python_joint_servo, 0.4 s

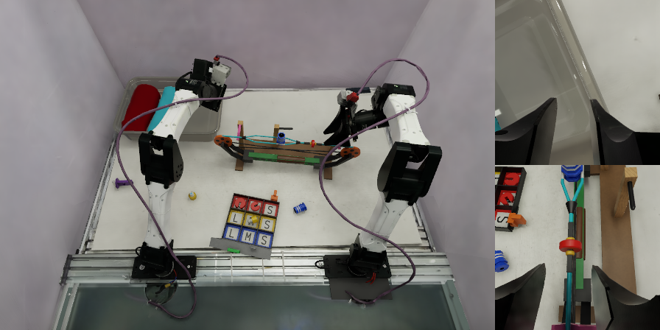R joints -10 113 104 -92 -67 -97, 363 -221 210, 8 92 -39, 99 -13 -10, 43. L joints -14 134 129 -44 2 13, 571 165 139, 63 -20 -75, -43 -90 -12, 30. Camera -172 23 944, 51 2 -86, 0 -100 -2
right.servo_j([-0.169, 1.972, 1.807, -1.613, -1.173, -1.691])
right.gripper.move(0.043)
left.servo_j([-0.248, 2.333, 2.247, -0.760, 0.043, 0.232])
left.gripper.move(0.030)

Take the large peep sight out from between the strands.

right.gripper.move(0.044)
left.servo_j([-0.124, 2.233, 2.281, -1.011, -0.019, 0.604])
left.gripper.move(0.031)
